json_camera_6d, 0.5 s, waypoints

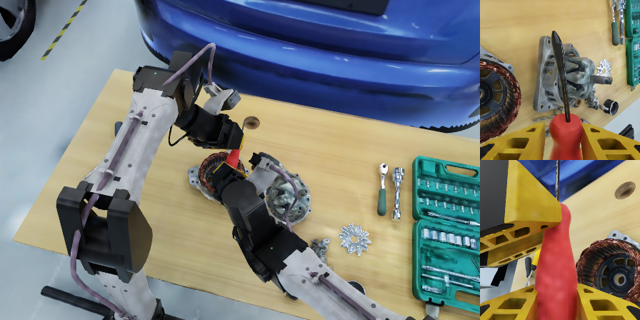R -22 22 690, -26 -60 75, 71 41 58, 21. L -14 -34 702, 64 37 68, 72 4 -69, 24. Camera 824, 0 -48 -88
{"right": {"position": [-0.022, 0.022, 0.690], "rotation": [0.658, -0.684, -0.314, 0.705, 0.414, 0.576], "gripper": 0.021}, "left": {"position": [-0.014, -0.034, 0.702], "rotation": [0.280, -0.929, 0.241, 0.719, 0.036, -0.694], "gripper": 0.024}}

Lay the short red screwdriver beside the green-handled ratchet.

{"right": {"position": [-0.020, 0.016, 0.686], "rotation": [0.661, -0.673, -0.331, 0.706, 0.410, 0.577], "gripper": 0.000}, "left": {"position": [-0.015, -0.035, 0.702], "rotation": [0.276, -0.931, 0.240, 0.717, 0.033, -0.697], "gripper": 0.055}}
